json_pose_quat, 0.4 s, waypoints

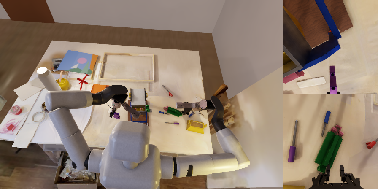R 451 -314 70, 33 43 -84, 92 5 39, 21. L 362 160 117, 10 24 -97, -93 36 -1, 14. Camera -195 -36 1152, 57 1 -82, 6 -100 3
{"right": {"position": [0.451, -0.314, 0.070], "rotation": [0.013, -0.628, -0.726, -0.282], "gripper": 0.021}, "left": {"position": [0.362, 0.160, 0.117], "rotation": [0.111, -0.559, 0.819, 0.069], "gripper": 0.014}}

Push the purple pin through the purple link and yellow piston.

{"right": {"position": [0.358, -0.321, 0.062], "rotation": [0.143, -0.677, -0.688, -0.218], "gripper": 0.022}, "left": {"position": [0.362, 0.161, 0.117], "rotation": [0.111, -0.560, 0.818, 0.068], "gripper": 0.002}}
